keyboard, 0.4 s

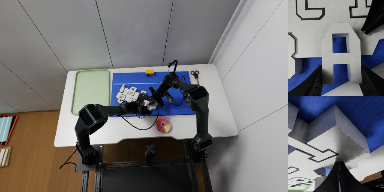R 49 1000 479, -48 84 -27, 47 -1 -88, 0. L -16 983 438, 18 90 40, 91 0 -41, 42. Camera 1057, 0 88 47, 100 0 0

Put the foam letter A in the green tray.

R> a9 r33 w8 i1 e1 j2 L> a31 r11 w19 q3 x20
